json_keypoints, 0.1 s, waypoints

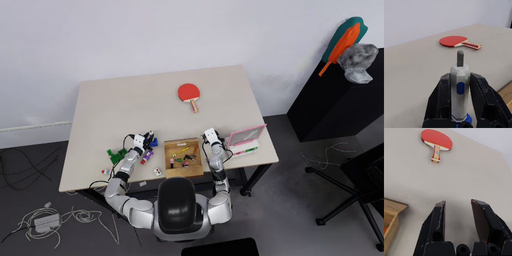R 416 -168 126, 92 6 -38, 20 -91 35, 30. L 424 157 130, 87 -47 -10, -48 -87 -7, 20. Camera -134 -40 1051, 54 -2 -84, -5 -100 -1
{"right": {"points": [305.8, -175.3, 172.5, 411.3, -145.5, 117.7, 421.5, -191.1, 135.2]}, "left": {"points": [319.4, 214.2, 142.8, 414.8, 140.1, 128.9, 433.9, 174.7, 131.5]}}

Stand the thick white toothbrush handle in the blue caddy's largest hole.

{"right": {"points": [306.1, -175.0, 172.6, 411.9, -145.4, 118.0, 422.0, -192.1, 136.1]}, "left": {"points": [323.5, 213.9, 132.2, 426.8, 152.0, 128.6, 435.6, 170.0, 129.4]}}
